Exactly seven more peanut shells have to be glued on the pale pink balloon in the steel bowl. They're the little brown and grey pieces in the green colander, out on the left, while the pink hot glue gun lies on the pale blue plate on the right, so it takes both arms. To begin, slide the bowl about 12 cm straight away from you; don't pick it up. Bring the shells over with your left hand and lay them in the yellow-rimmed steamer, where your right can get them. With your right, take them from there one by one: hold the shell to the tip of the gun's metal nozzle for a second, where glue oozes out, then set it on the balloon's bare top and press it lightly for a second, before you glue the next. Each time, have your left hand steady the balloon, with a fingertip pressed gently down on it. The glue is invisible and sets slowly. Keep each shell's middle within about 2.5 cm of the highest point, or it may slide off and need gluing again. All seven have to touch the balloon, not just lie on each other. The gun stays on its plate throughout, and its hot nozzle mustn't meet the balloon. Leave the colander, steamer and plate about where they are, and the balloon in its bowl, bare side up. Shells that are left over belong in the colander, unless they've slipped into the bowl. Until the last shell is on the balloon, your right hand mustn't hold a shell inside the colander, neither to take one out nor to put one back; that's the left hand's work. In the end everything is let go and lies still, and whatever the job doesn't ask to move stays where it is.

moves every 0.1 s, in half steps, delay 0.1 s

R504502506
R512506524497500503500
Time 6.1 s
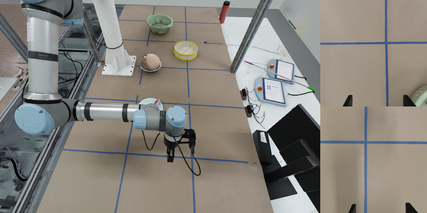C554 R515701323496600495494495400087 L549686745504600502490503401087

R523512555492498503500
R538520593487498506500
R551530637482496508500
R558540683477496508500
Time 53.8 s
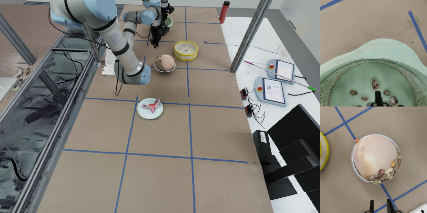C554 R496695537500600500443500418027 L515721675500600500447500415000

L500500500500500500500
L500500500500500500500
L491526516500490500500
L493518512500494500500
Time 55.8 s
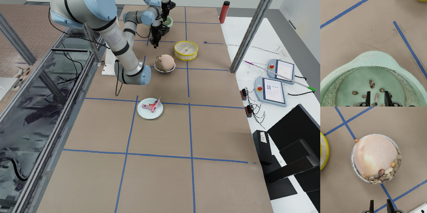C554 R496695537500600500443500418027 L517711671500600500440500420028

hold
L482508529
L446520582
L426522608500502500500
L433522598
L450516571
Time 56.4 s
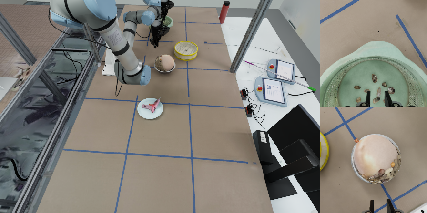C554 R496695537500600500443500418027 L511713680500600500440500420028

L470510542
L485506522
L491504512
L496502505
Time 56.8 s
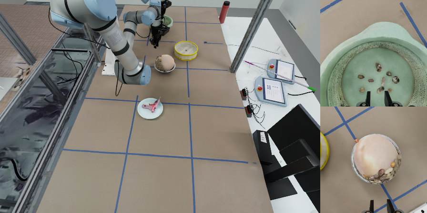C554 R496695537500600500443500418027 L507714685500600500440500420028

hold
hold
hold
hold
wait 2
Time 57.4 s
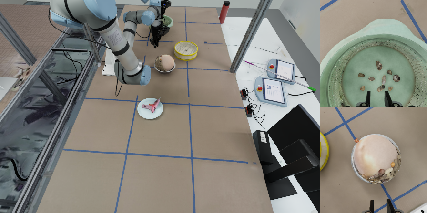C554 R496695537500600500443500418027 L507714686500600500440500420028

hold
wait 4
L503514499500496500500
L508546490500488500500
L513590477500476500500
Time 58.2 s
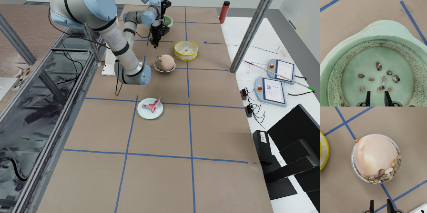C554 R496695537500600500443500418027 L508714685500600500440500420028

L516628465500464500500
L515644458500460500500
L509630461500464500500
L505594472500474500500
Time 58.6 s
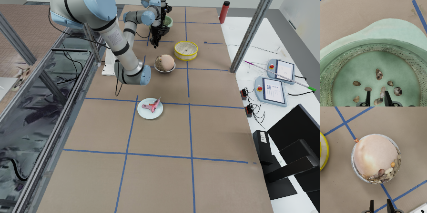C554 R496695537500600500443500418027 L509727681500600500450500413028

L500560483500484500500
L499532491500490500500
L500518496
L500510500
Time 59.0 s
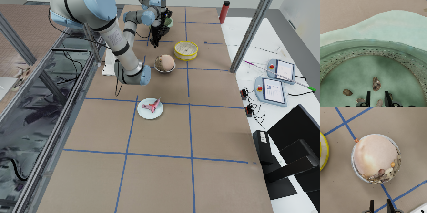C554 R496695537500600500443500418027 L510735679500600500458500409028

L500506500
hold
hold
hold
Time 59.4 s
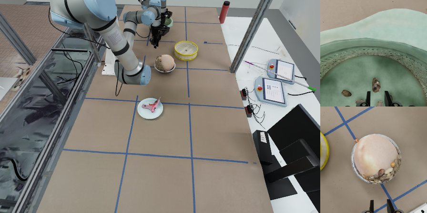C554 R496695537500600500443500418027 L510736678500600500459500409028

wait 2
L503504499
L505510498
L508516497
L510520496
L508526497
L507528499
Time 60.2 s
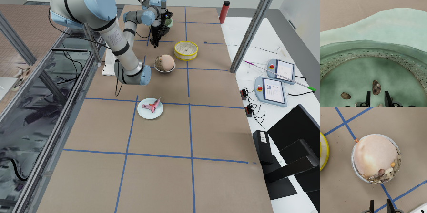C554 R496695537500600500443500418027 L511738678500600500459500409028

L504526500
L503524499
L501520498
L500516500
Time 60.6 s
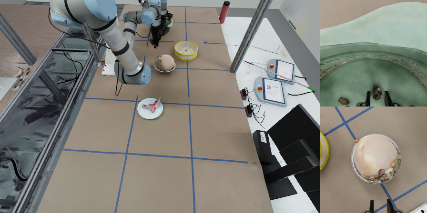C554 R496695537500600500443500418027 L511741678500600500459500409028

L500512500
L500510500
L500506500
L500504500
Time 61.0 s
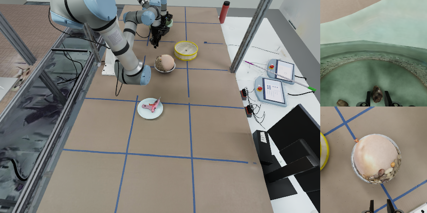C554 R496695537500600500443500418027 L511743678500600500459500409028

hold
hold
L500500500500500500472
L500500500500500500472
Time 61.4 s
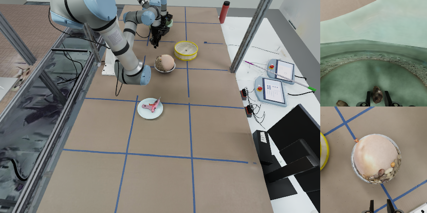C554 R496695537500600500443500418027 L511743678500600500459500409028

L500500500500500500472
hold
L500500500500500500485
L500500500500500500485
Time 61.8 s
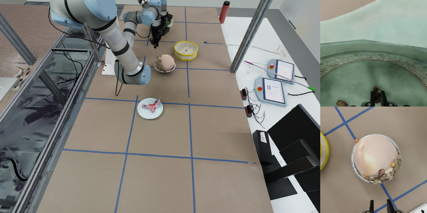C554 R496695537500600500443500418027 L511743678500600500459500409015

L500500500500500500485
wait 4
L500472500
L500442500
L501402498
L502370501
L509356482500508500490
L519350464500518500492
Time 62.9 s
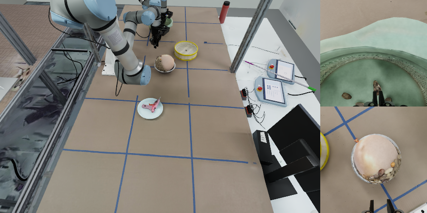C554 R496695537500600500443500418027 L512732678500600500459500409000

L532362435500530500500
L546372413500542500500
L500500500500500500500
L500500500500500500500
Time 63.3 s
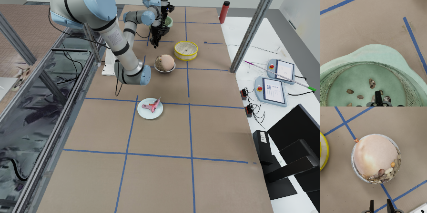C554 R496695537500600500443500418027 L515716670500600500448500414000

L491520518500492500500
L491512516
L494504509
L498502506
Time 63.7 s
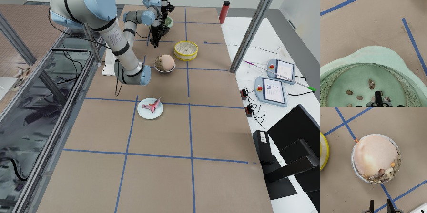C554 R496695537500600500443500418027 L514719672500600500451500413000

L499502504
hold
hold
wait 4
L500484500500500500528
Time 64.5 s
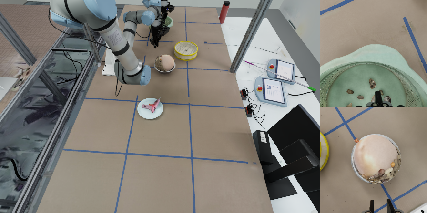C554 R496695537500600500443500418027 L514719673500600500451500413000

L500470500500500500528
L500470500500500500528
L501474498500500500528
L501482498500500500515
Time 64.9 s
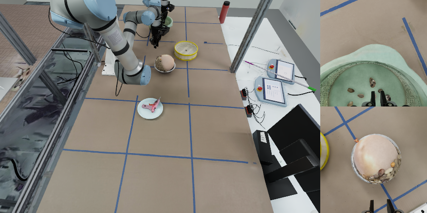C554 R496695537500600500443500418027 L514717673500600500451500413020

L501490498
L501492498
L501496498
hold
